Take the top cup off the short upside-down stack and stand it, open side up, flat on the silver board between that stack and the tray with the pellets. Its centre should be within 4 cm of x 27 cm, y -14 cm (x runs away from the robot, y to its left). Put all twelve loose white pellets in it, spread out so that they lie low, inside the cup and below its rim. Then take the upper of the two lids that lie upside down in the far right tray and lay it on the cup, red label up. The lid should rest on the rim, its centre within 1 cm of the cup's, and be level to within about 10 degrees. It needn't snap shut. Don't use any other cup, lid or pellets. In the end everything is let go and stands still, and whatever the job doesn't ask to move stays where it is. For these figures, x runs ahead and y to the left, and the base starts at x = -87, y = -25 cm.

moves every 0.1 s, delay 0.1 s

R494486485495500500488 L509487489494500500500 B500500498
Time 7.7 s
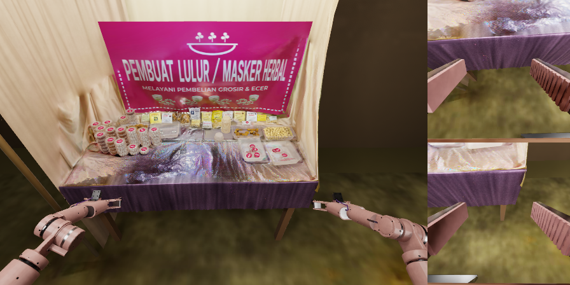C539 R616686376501570572600501499081e616627251 L392685379501568573600501497081e385627253 E500539

R488474468488500499488 L518472479489499500500
R486467466487500499491 L523464478488499500500
R486468467488499500500 L522465477488500500500
R487467467488499499500 L522464478488500499500
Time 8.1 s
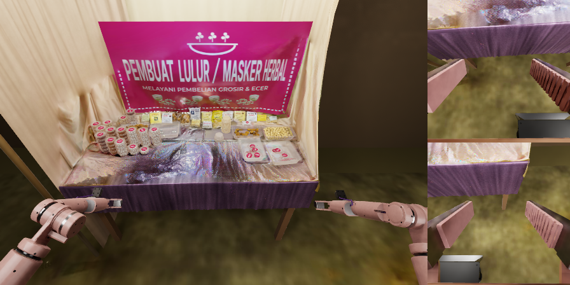C539 R610675364500580560600501499069e614628253 L398676368500580560600502498081e388627258 E500539

R488467467488500499500 L523464479488499499500
R487466467488500499500 L523464479488499500500
R487466468488500499500 L523464479488499499500
R487466469488500500500 L523464480489499499500
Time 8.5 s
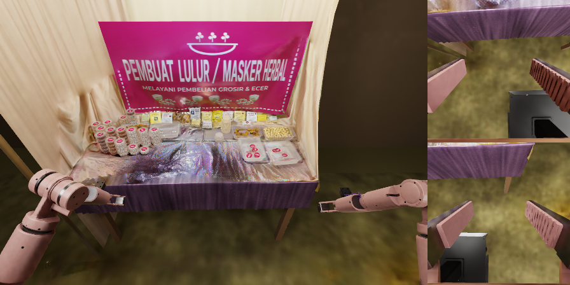C539 R604661349499590543600501500069e613626264 L408662357500591542600501498081e397625272 E500539

R487465469488500500500 L523464480489499499500
R493479484494500499500 L513478490494500499500
R499494498 L504491501
R502502498 L499498501
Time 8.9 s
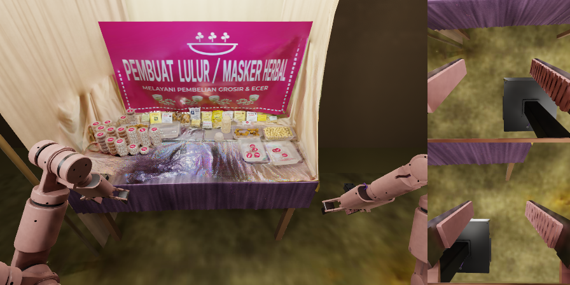C539 R599649340499595533600501500069e611622278 L416651351501595531600499498081e406619284 E500539

R502502498
R501502498
R501502499
hold
B505501500
B510502499
B515503498
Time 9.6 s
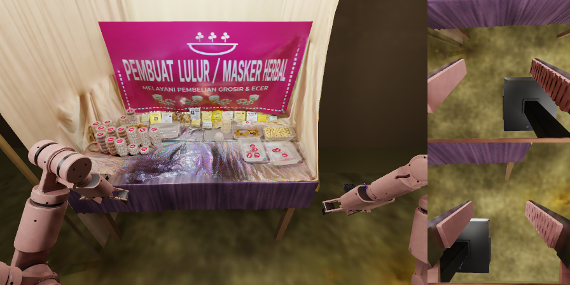C539 R600650340500595532600500500069e612622278 L415651351501595531600499499081e406619284 E500539

B518504497
B519505497
B519506497
B519506497
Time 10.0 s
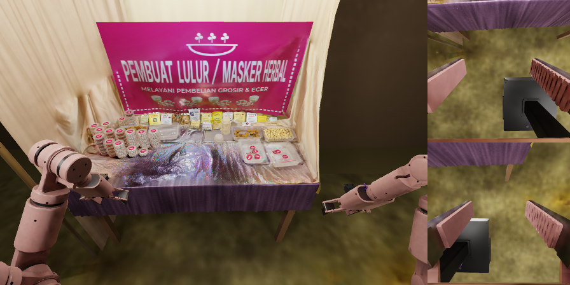C539 R598650345500595532600500500069e611622283 L414651355501595531600499499081e405619288 E500539

B519506497
B519505497
B519505497
B519505497
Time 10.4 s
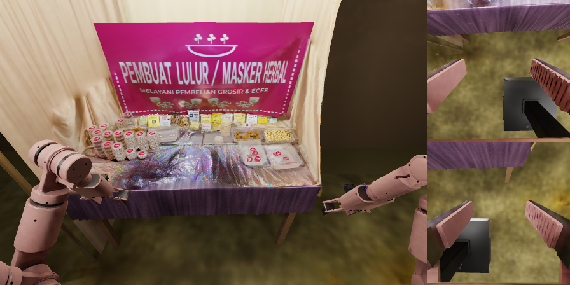C539 R600651345500595532600500501069e613623283 L416652355501595531600499499081e407620288 E500539

B519505497
B519506497
B519506497
B519506497
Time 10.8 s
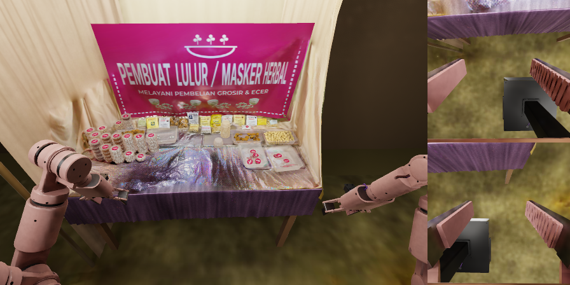C539 R598650343500595532600500500069e610623281 L414651353501595531600499499081e405620287 E500539

B519505497
B519505497
B519505497
B520505497
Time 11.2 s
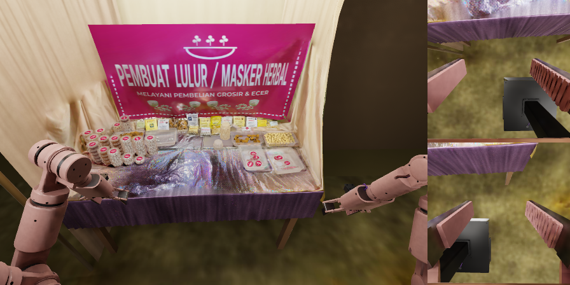C539 R600650343500595532600500500069e612622281 L416651353501595531600499499081e406619287 E500539

B520506497
B520506497
B519506497
B519506497
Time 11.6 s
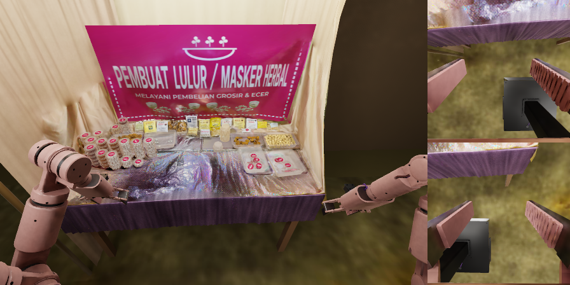C540 R601653343500595532600500501069e614625281 L417654352501595531600499499081e409622285 E500539

B519505497
B519505497
B519505497
B519505497
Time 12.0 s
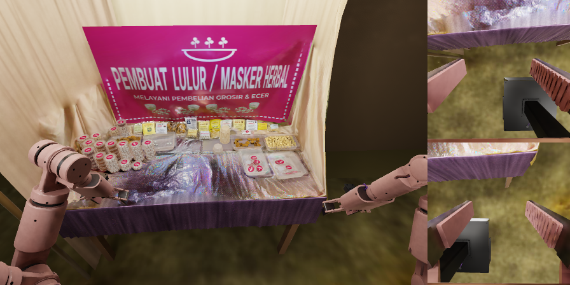C539 R598650343500595532600500500069e610622281 L414651353501595531600499499081e405620287 E500539

B519506497
B519506497
B519506497
B519505496
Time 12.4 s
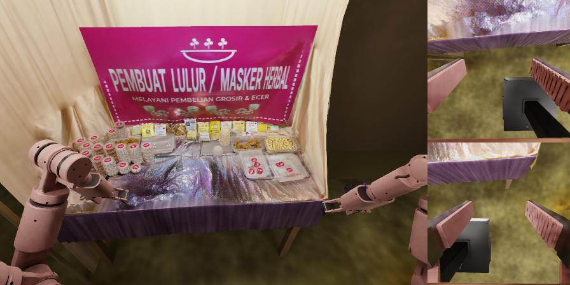C540 R599649343500595532600500500069e611621281 L415650353501595531600499499081e406618287 E500539

B519505497
B519505497
B519505497
B519506497
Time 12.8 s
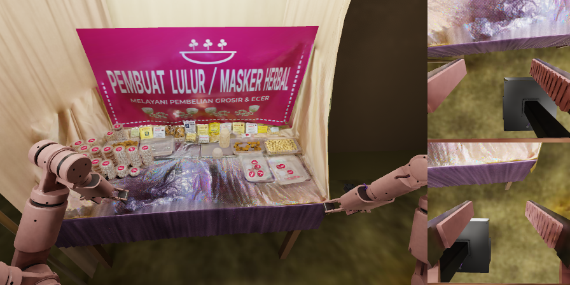C539 R598650344500595532600500501069e610622282 L413651354501595531600499499081e404619287 E500539

B519506497
B519506497
B519505497
B519505497
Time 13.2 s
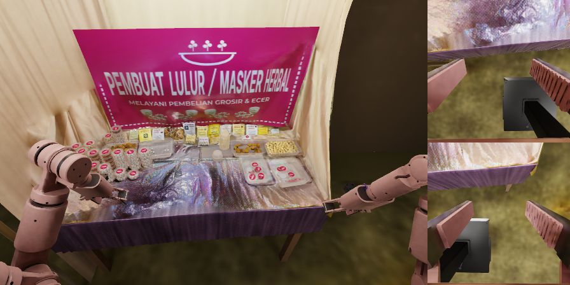C539 R604650340499595532600500501069e616623278 L420652349501595531600499500081e411620282 E500539

B519505497
B519505496
B519506497
B519506497
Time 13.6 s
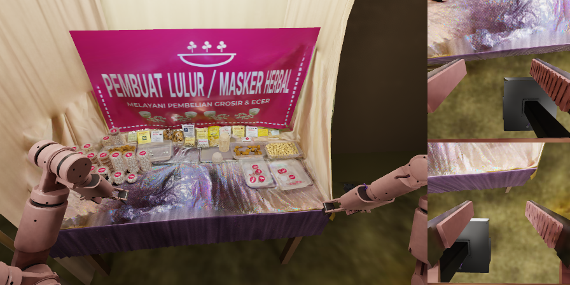C540 R601652341499595532600500501069e613624279 L416653350501595531600499500081e408621283 E500539

B519506497
B520506497
B520505497
B520505497
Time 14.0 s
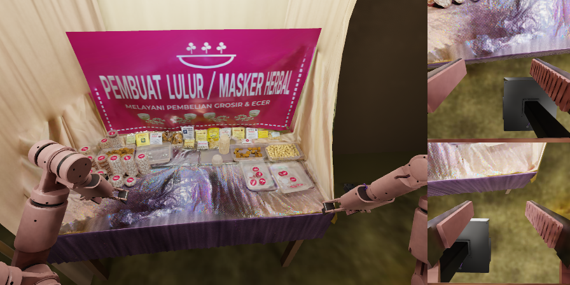C539 R605646345500595532600500501069e617618283 L421647354501595531600499499081e412616288 E500539

B519505497
B519505497
B519506497
B519506497
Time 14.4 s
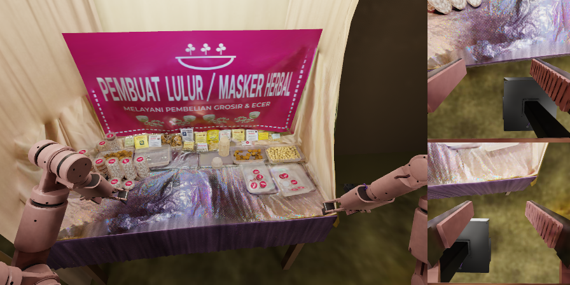C540 R598650342500595532600500499069e609623279 L414651354501595531600499498081e404620288 E500539

B519506497
B519506497
B519505497
B519505497
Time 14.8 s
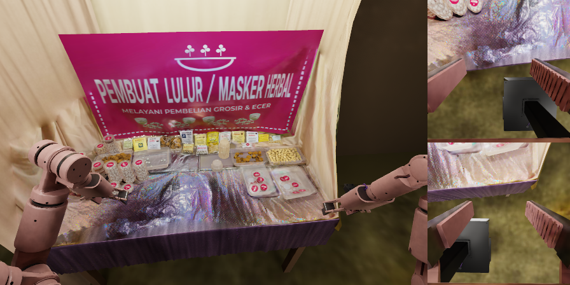C539 R599650345500595532600500500069e612622283 L415651355501595531600499499081e406619289 E500539

B519505497
B519505496
B519506497
B519506497
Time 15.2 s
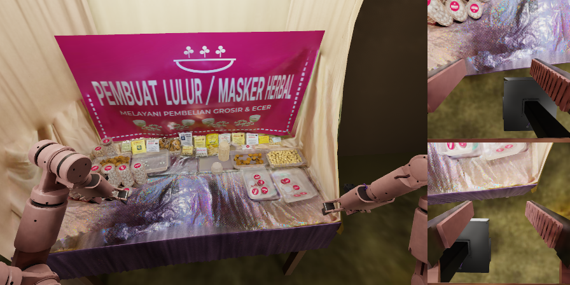C540 R602655340500595532600500500069e614627278 L418656350501595531600499499081e408624284 E500539

B519506497
B519506497
B519505497
B519505497
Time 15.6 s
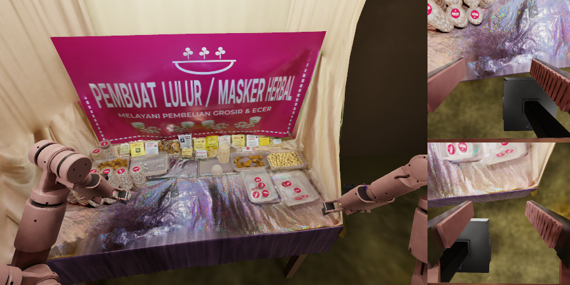C539 R599653346500595532600500500069e611625284 L415654357501595531600499499081e406622290 E500539

B519505497
B519505497
B519506497
B519506497
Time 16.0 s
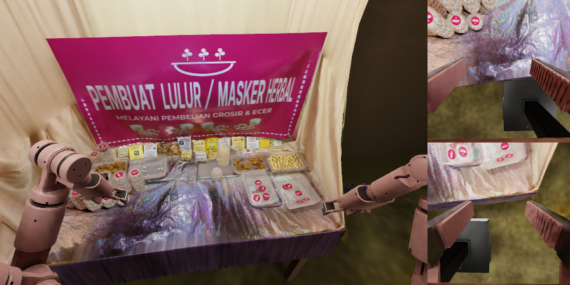C539 R595650343500595532600500499069e607622281 L411651356501595531600499498081e402619289 E500539

B519506497
B519506497
B519505497
B519505497
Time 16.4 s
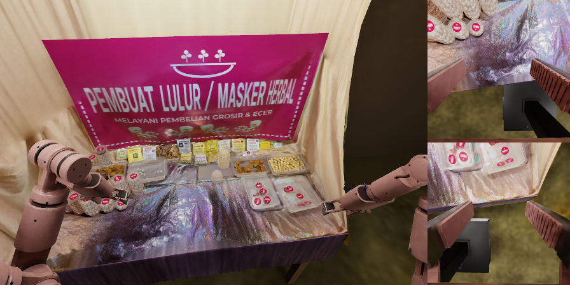C539 R598650343500595532600500500069e610623281 L414652354501595531600499499081e405620287 E500539

B519505497
B519506497
B519506496
B519506496
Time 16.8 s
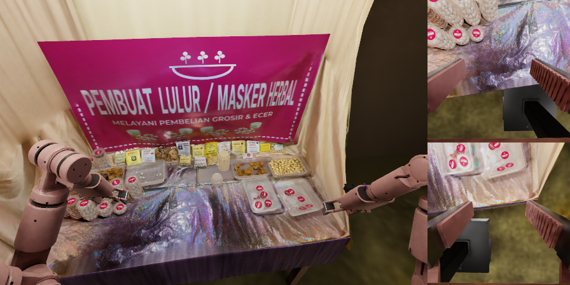C539 R595649342500595532600500501069e608622280 L411651352501595531600499499081e402619285 E500539

B519505497
B519505497
B519505497
B519506497
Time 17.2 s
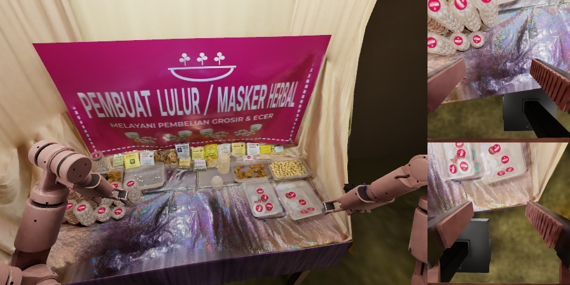C539 R598650344500595532600500500069e610622282 L413651355501595531600499499081e404619288 E500539

B519506497
B519506497
B519506497
B519505497
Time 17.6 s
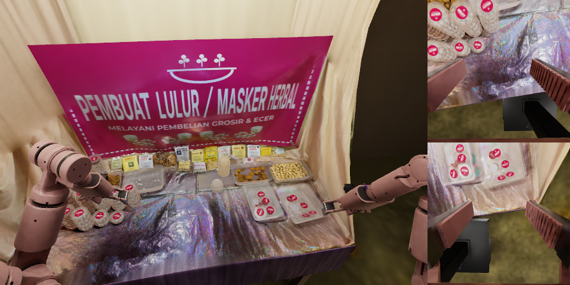C539 R601650346500595532600500501069e613623284 L416652355501595531600499500081e408620289 E500539

B519505497
B519505497
B519505497
B519506497
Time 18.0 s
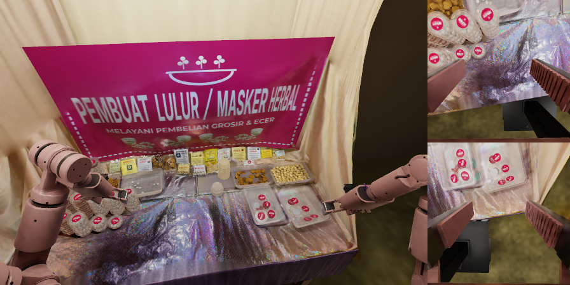C539 R598653344500595532600500501069e611625282 L414654353501595531600499499081e405622286 E500539

B519506497
B519506497
B519506497
B519505497
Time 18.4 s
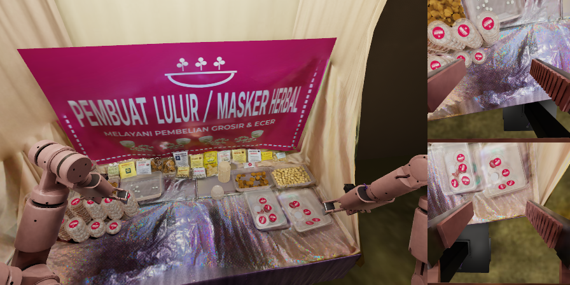C539 R598653343500595532600500500069e611625281 L414654353501595531600499499081e405622287 E500539

B519505497
B519505497
B519506497
B519506497
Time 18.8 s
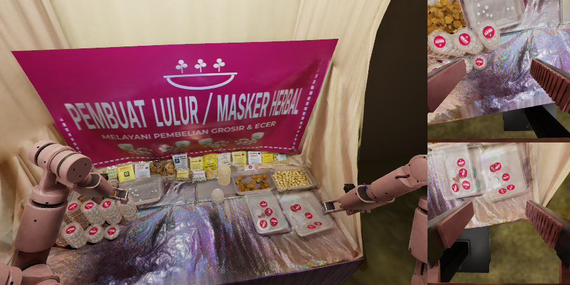C539 R597652346500595532600500501069e609624284 L413653355501595531600499499081e404622289 E500539

B519506497
B519506497
B519505497
B519505497
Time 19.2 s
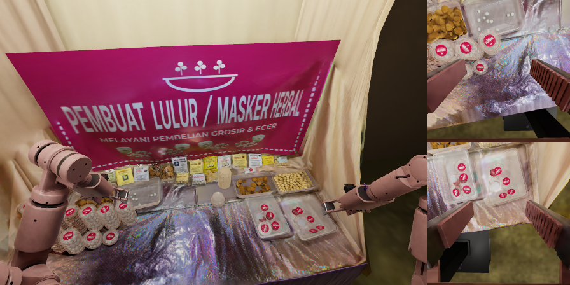C539 R600651344500595532600500500069e612624282 L416653355501595531600499499081e407621288 E500539

B519505497
B519506496
B519506497
B519506497
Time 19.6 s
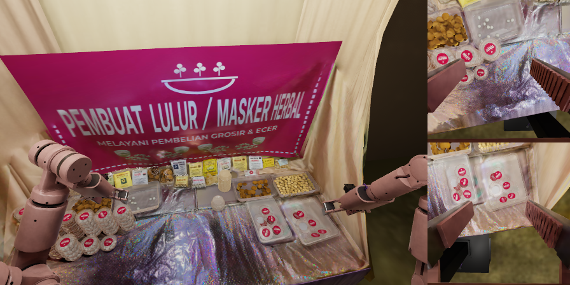C539 R597649344500595532600500500069e609622281 L413651355501595531600499498081e403619288 E500539

B519506497
B519505497
B519505497
B519505497
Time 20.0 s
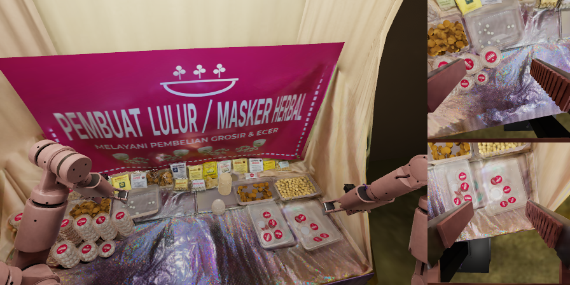C539 R602650340500595532600500500069e614622278 L418651350501595531600499499081e409619284 E500539

B519506497
B519506497
B519506497
B519506497
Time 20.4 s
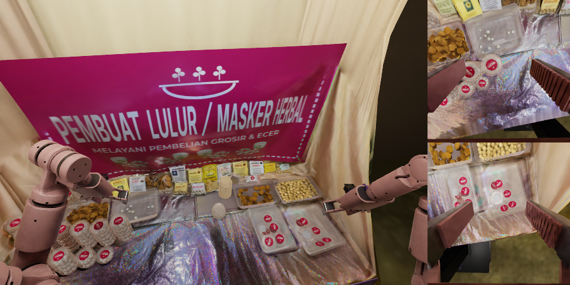C539 R597652344500595532600500501069e610624282 L413653353501595531600499499081e404621287 E500539

B519505497
B519505497
B519505497
B519506497
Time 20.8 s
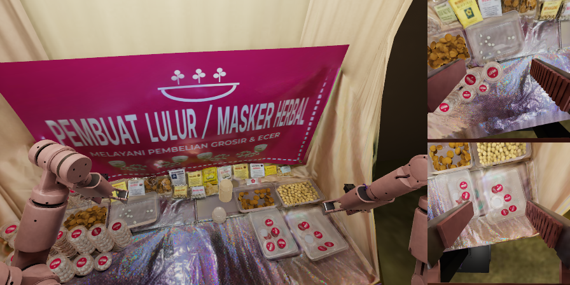C539 R600649343500595532600500501069e612622281 L416651352501595531600499499081e407619286 E500539

B519506497
B519506496
B519506497
B519505497
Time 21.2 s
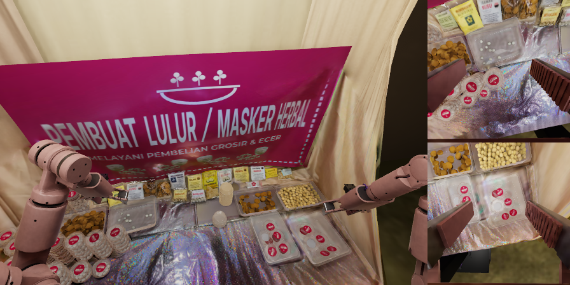C539 R600649345500595532600500500069e612622283 L416650356501595531600499498081e406619290 E500539

B519505497
B519505497
B519506497
B514505497
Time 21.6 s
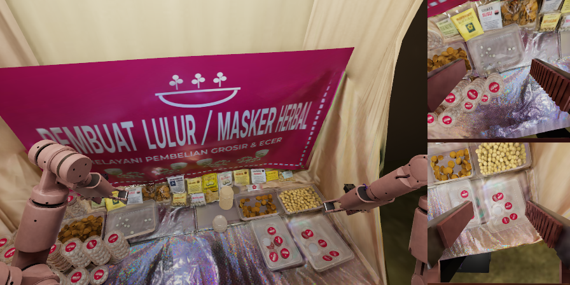C540 R598651343500595532600500501069e610624280 L414653352501595531600499499081e405621285 E500539

B509504498
B505502499
hold
hold
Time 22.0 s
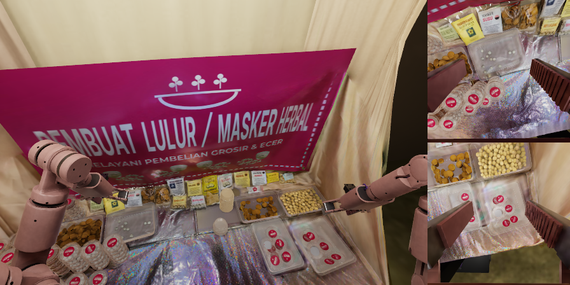C539 R597649341500595532600500499069e609621279 L413650353501595531600499498081e403618286 E500539

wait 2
R498501502e499500501
R491503506500498502500e496499502
R482506512500496504500e493499503
R473510518499495505500e489498505
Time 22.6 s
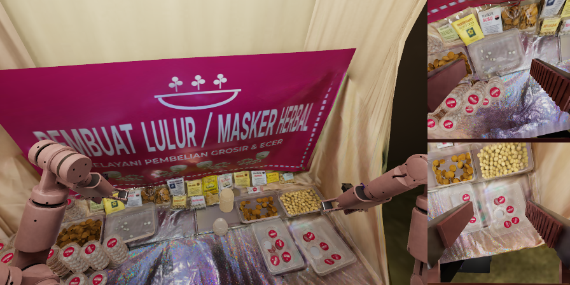C539 R595650343498595532600502500069e608621279 L413650353501595531600499498081e403618286 E500539

R464513522499494505500e485497506
R456515525500492505500e482497506
R448519524500490505500e481496505
R441522523500489505500e480496506
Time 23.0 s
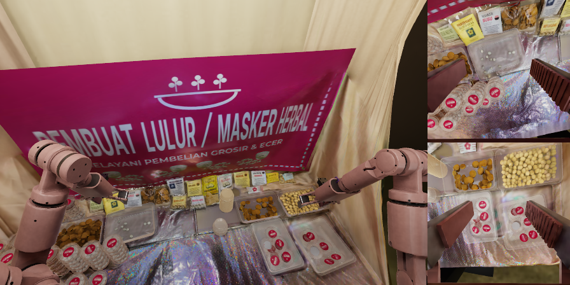C539 R579656353488594531599510511069e601620282 L413650353501595531600499498081e403618286 E500539

R436524519500489504500e478495506
R433526515501488503500e478494505
R431527510502487502500e478493505
R431528504502486500500e478492505
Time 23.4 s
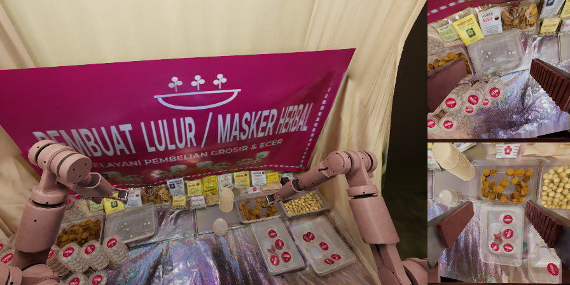C539 R551666362477593530595514528069e593617284 L413650353501595531600499498081e403618286 E500539

R433528499503485499500e478491506
R437527495504486498500e480491505
R443525492504486498500e481491504
R451523490504487497500e483491504
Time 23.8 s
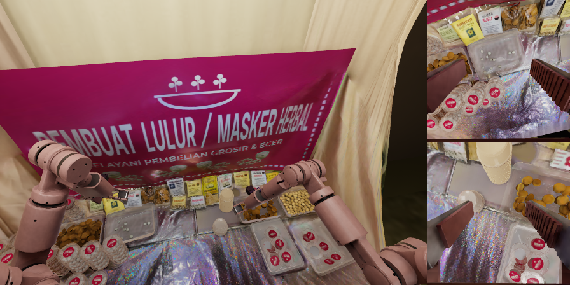C539 R524678362473592530587511548069e584614286 L413650353501595531600499498081e403618286 E500539

R459521489505488497500e485492503
R466517490505489497500e488494502
R474515491504491497500e490494502
R482510493503494498500e493496501
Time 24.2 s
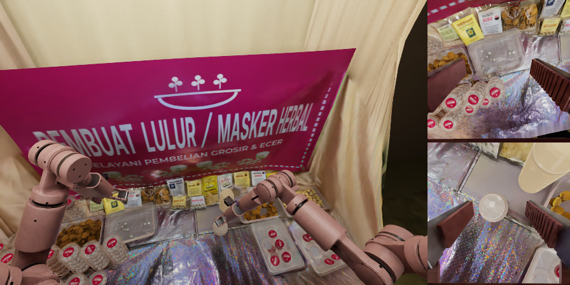C539 R507687359472591531579503562069e578611287 L413650353501595531600499498081e403618286 E500539

R491505496502497499500e497498500
R497502499e499500500
hold
hold
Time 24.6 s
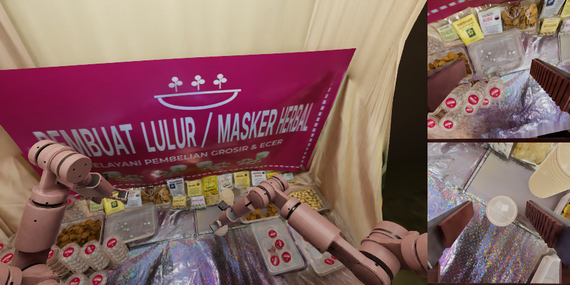C539 R504689357472590532576500565069e577610288 L413650353501595531600499498081e403618286 E500539

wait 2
R500501500
R500502500
R500502500
R501503500
R501503500
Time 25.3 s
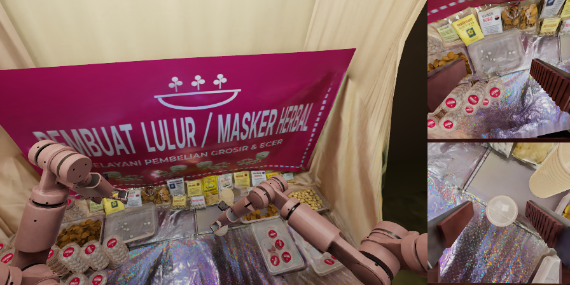C539 R504689357472590532576500565069e577610288 L413650353501595531600499498081e403618286 E500539

R501503500
R500502500
R500502500
R501503500
